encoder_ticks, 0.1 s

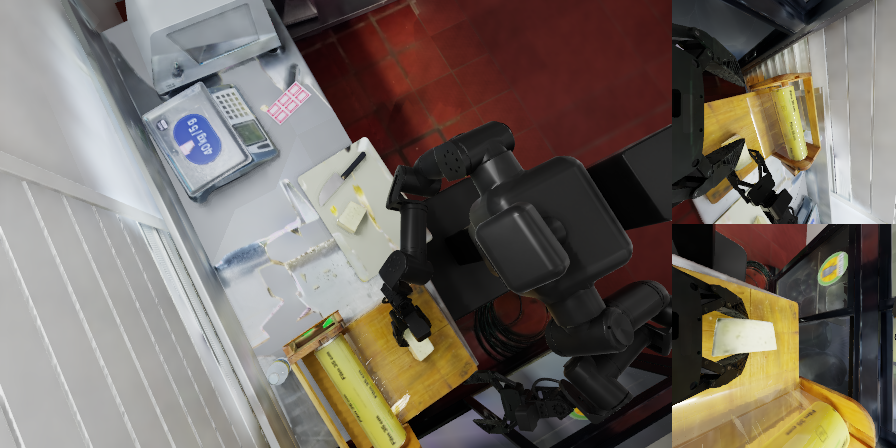R joints -13 -12 55 -107 24 45 56, 268 160 80, -5 68 -73, 100 8 0, 61. L joints 58 7 49 -160 27 48 -34, 259 333 253, 77 -23 -60, -26 -96 3, 95. Camera 431 -94 1454, -8 -14 -99, -89 46 0
1897,1911,2670,826,2322,2560,2689,61,2703,2130,2602,231,2360,2589,1661,95

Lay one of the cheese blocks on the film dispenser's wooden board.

1876,1900,2688,830,2274,2562,2656,77,2703,2130,2602,231,2360,2589,1661,95
